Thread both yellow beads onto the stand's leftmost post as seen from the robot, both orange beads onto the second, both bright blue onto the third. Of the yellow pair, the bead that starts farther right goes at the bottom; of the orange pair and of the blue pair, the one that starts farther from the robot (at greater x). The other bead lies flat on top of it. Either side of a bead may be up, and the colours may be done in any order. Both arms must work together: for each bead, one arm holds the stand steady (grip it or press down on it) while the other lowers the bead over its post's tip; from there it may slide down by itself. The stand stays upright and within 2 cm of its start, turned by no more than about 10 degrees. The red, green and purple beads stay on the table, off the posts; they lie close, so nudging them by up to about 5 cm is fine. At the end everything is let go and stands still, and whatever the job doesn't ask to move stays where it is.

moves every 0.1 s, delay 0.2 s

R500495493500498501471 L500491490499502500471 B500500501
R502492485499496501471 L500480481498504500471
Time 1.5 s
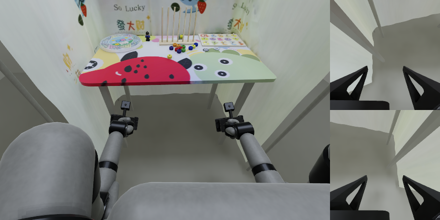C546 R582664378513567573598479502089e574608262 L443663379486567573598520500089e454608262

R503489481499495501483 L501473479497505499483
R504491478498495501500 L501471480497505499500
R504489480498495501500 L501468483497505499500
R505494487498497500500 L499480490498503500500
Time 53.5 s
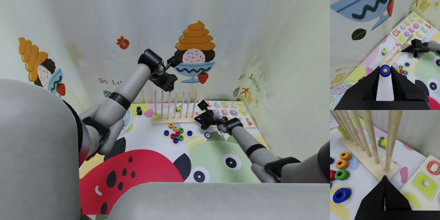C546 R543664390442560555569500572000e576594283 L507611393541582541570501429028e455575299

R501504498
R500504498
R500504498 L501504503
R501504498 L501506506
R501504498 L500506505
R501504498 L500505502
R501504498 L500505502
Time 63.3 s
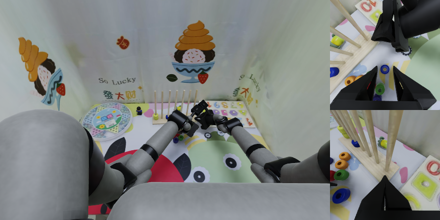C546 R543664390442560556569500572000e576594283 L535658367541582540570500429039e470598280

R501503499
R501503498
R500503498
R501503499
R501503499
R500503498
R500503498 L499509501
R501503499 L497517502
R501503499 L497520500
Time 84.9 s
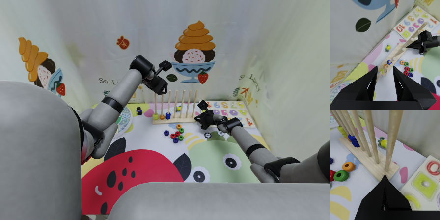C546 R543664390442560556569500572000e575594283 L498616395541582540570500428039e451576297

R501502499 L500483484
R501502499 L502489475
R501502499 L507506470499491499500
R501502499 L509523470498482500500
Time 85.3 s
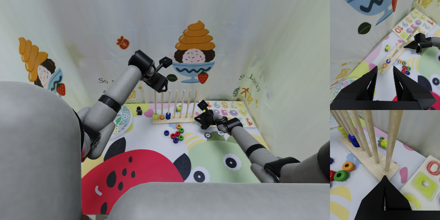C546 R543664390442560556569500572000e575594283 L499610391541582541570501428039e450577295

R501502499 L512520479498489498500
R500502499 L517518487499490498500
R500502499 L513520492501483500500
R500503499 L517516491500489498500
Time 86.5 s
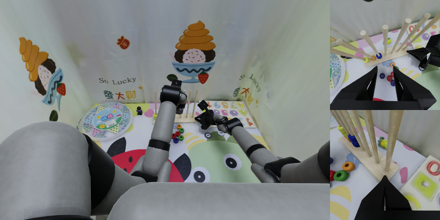C546 R543664390442560556569500572000e576594283 L512632378512582557597502477039e488601277

R500502499 L514523499499488498500
R500502499 L513526498499488498500
R500502499 L507526504501484500500
R500502499 L511522500499489498500e532488498
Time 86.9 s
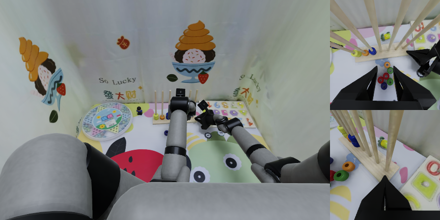C546 R543664390442560556569500572000e576594283 L517641377503582558600501494039e501600273

R499503499 L507521498499492499500e523490499
R499502499 L506518502500493498500
R500502499 L508519501500494498500
R500502499 L504516500500495499500
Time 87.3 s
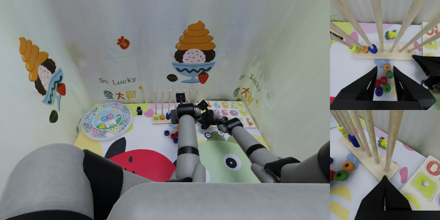C546 R543664390442560556569500572000e576594283 L519649378493581558600502510039e510596272

R499502499 L504513500500496499500
R500502499 L503510500
R500502499 L503508501
R500502499 L501509501
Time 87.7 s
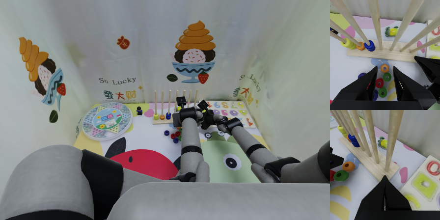C546 R543664390442560556569500572000e576594283 L520655378490581557599500516039e513594274

R499502499 L500510500
R499502499 L500508501
R500502499 L501504502
R500502499 L501503502
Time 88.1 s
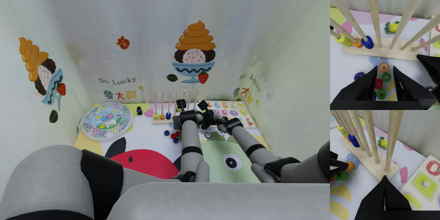C546 R543664390442560556569500572000e576594283 L520658377490582557599500517039e513594274

R500502499 L501501502
R499502499 L500501502
R499502499
R500503499
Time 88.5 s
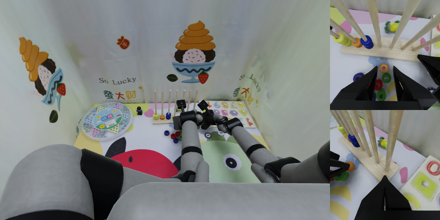C546 R543664390442560556569500572000e576594283 L520659378490582557599500517039e513594274

R500502499
R500502499
R499502499
R499502499 L499505501
R500503499 L497509502
R500502499 L499511502
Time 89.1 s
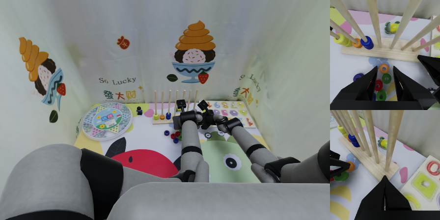C546 R543664390442560556569500572000e576594283 L520659378490582557599500517039e512594275

R500502499 L501509502
R499502499 L501511501
R499502499 L500513500
R500502499 L501510500
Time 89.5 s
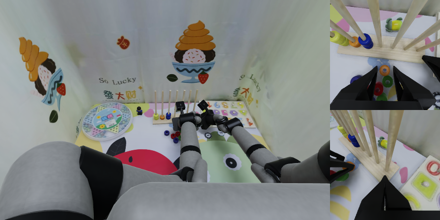C546 R543664390442560556569500572000e576594283 L520663379490582557599500517039e512593276

R500502499 L501506500
R499502499 L501502501500501500461
R500502499 L500502501500501500461
R500502499 L500502500500501500473
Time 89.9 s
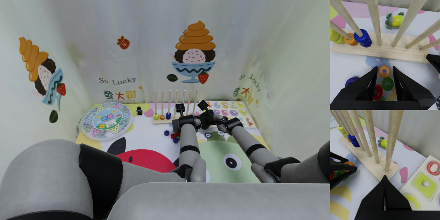C546 R543664390442560556569500572000e576594283 L520666379490582557599500517034e511593277

R499502499 L500502499500500500473
R499502499 L500502499500500500473
R500503499 L500494500
R500503499 L500485500
R500502499 L498474499500505500490
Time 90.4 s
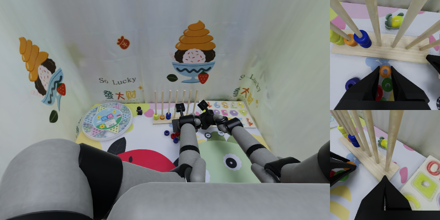C546 R543664390442560556569500572000e576594283 L520666379490581557599500517028e511593277

R500502499 L496470498499509500490
R499502499 L493470497499514500490
R499502499 L493470496499517500490
R500502499 L491469497499518501490
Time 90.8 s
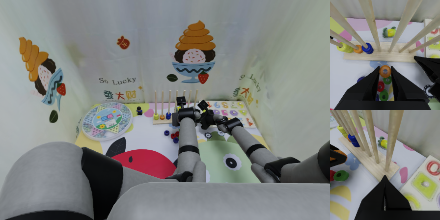C546 R543664390442560556569500572000e576594283 L520654379496581558600499507028e509596274

R500502499 L490465501501518502490
R500502499 L489465501501519501490
R499502499 L489467500500519501490
R499502499 L487467501500519501490
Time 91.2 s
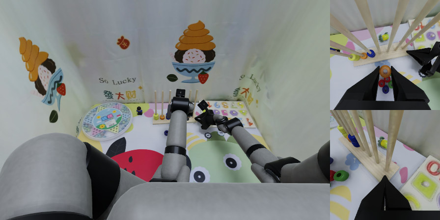C546 R543664390442560556569500572000e576594283 L517641378511582556598500481028e497600274

R500502499 L488465502501519501490
R499502499 L485465503501518502490
R499502499 L486466503500518502490
R500502499 L485467505500519501490
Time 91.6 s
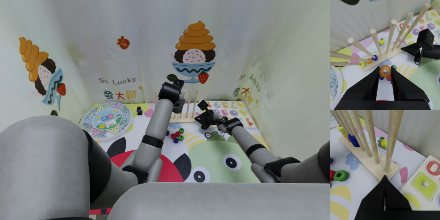C546 R543664390442560556569500572000e576594283 L513628379526582551590499456028e477599281

R499502499 L483467506500519501490
R500502499 L480469510501515501490
R500502499 L481469513501511501490
R499502499 L482479517501506501490
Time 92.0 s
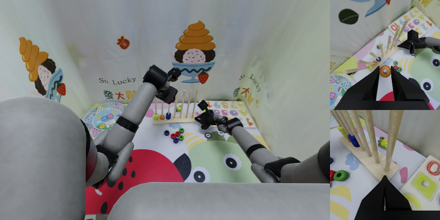C546 R543664390442560556569500572000e576594283 L507616381538582543576499434028e458588289

R499502499 L482487519
R500502499 L487493515
R500502499 L493500512e496488507
R500502499 L495503512e498490506
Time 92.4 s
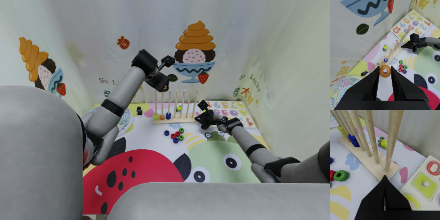C546 R543664390442560556569500572000e576594283 L500607388540582541570502429028e451579294

R499502499 L493502512
R500502499 L497501506
R500502499 L500503503
R499502499 L501506502
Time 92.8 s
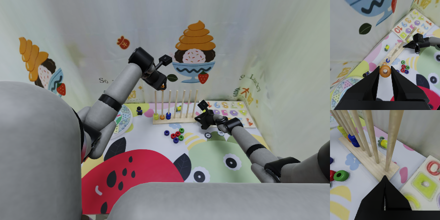C546 R543664390442560556569500572000e576594283 L498608392540582540570500429028e450576296

R499502499 L501508501
R500502499 L502509501
R500502499 L501509501
R500502499 L501508501
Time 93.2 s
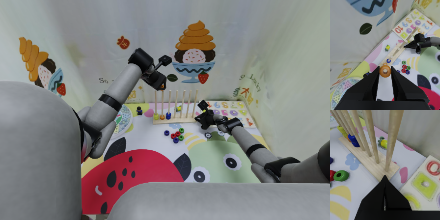C546 R543664390442560556569500572000e576594283 L498609393540582540570501428028e450576297

R500502499 L501505501
R499502499 L501502501
R500502499
R500502499 L500502500
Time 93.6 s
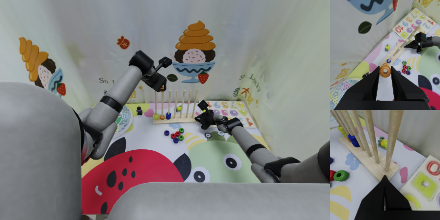C546 R543664390442560556569500572000e576594283 L498611393540582540570501428028e451576296

R500502499
R499502499
R500502499
R500502499
R499502499
R500503499 L501504503
R500502499 L501507505
R500502499 L500506503
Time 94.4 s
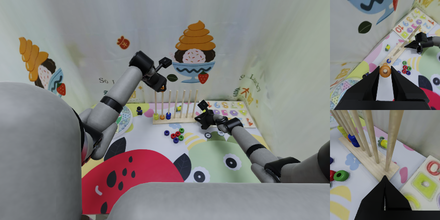C546 R543664390442560556569500572000e576594283 L498612393540582540570501428028e451577296

R499502499 L500504502
R500502499 L500504502
R500502499 L500506501
R500502499 L499507501
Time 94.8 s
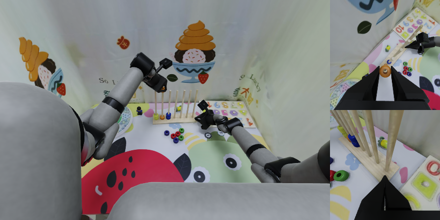C546 R543664390442560556569500572000e576594283 L498613394541582540570501428028e452577297

R499502499 L499508501
R499502499 L499509501
R500502499 L500506500
R500502499 L499503500
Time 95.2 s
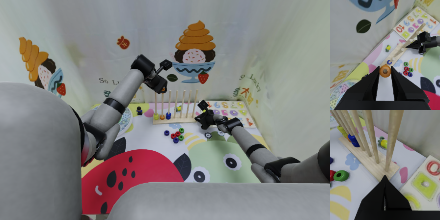C546 R543664390442560556569500572000e576594283 L499615395541582540570501428028e453577296

R499502499
R499502499
R500502499
R500502499
R499502499
R500502499
R499503499
R500502499 L500501500499500500514
R500502499 L500501500499500499513
R499502499 L501501499500500499512
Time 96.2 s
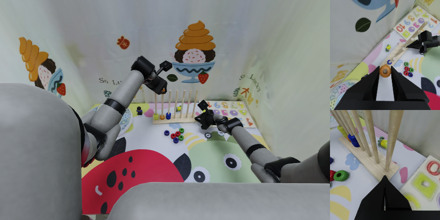C546 R543664390442560556569500572000e576594283 L498617395540582540570501429028e453578296

R499502499
R500503499 L502499499
R500502499
R500502499
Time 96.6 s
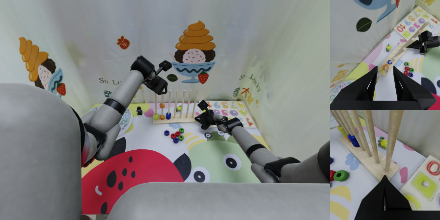C546 R543664390442560556569500572000e576594283 L498616395540582541570501429039e453578296

R500502499 L500493499
R499502499 L500486497
R500501499 L498478494
R500498500 L496472493
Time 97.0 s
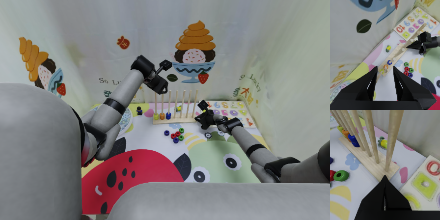C546 R543664390442560556569500572000e576594283 L498615395541582541570500429039e453577296

R500495500 L495470491
R499491501 L494471490
R500479501 L494480492
R499470501 L494487495
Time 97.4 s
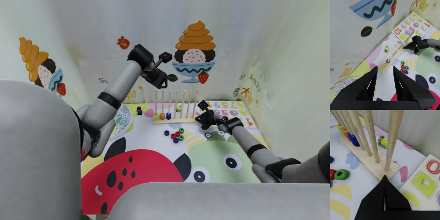C546 R544664389443562555569500572000e577594282 L498604391541582540570500428039e450574297

R499466504503499502500 L496493495
R498473506503499502500 L497496496
R498478504 L498498498
R496479502 L498499499
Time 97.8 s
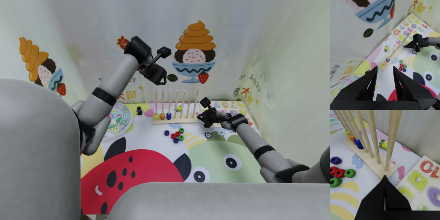C546 R546657388444562554569500572000e582594278 L497599390541582541570501428039e447572297

R496479503503499502500 L498500499e496495501
R496481504503500502500 L498500499e496494501
R496483503 L496501502
R497483504 L497503501
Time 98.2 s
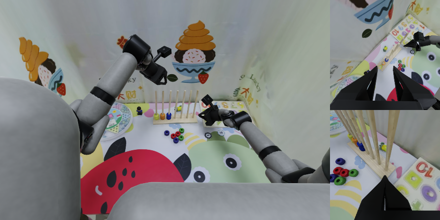C546 R546653387444562554569500572000e584594276 L497598389542581540569499428039e447572297

R498482505 L499503500
R497482505 L500502500
R496485505503499502500
R496488506
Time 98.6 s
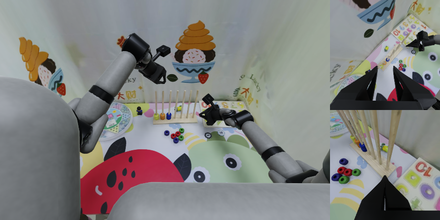C546 R547650385443563554569501572000e586594275 L496597389541582540570500429039e446571297

R496489506
R495488507503500502500
R495488507503500502500
R496490506
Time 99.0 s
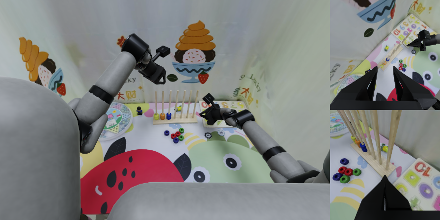C546 R547650385443563554569501572000e587594274 L496598389541582540570500429039e446571297

R498494505
R499496503
R500497503
R499497503
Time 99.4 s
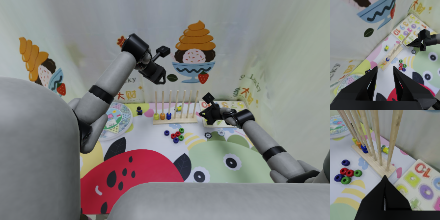C546 R546649385443562554569501572000e587594274 L496598389541582540570500429039e446571297

R500498502
hold
hold
hold
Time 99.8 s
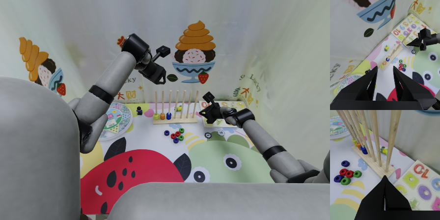C546 R546648386443561555569500572000e587594275 L496598389541582540570500429039e446571297

hold
hold
hold
hold
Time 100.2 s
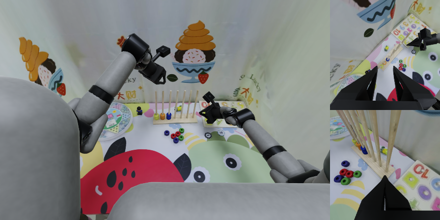C546 R546648386443561555569500572000e587594275 L496598389541582540570500429039e446571297

hold
hold
hold
hold
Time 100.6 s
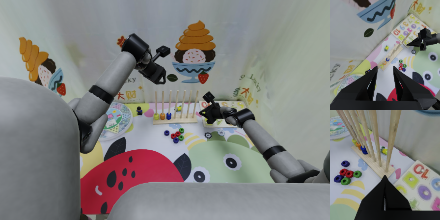C546 R546648386443561555569500572000e587594275 L496598389541582540570500429039e446571297

hold
hold
hold
hold
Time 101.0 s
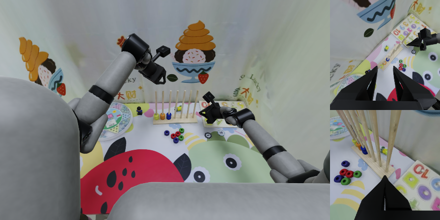C546 R546648386443561555569500572000e587594275 L496598389541582540570500429039e446571297

done
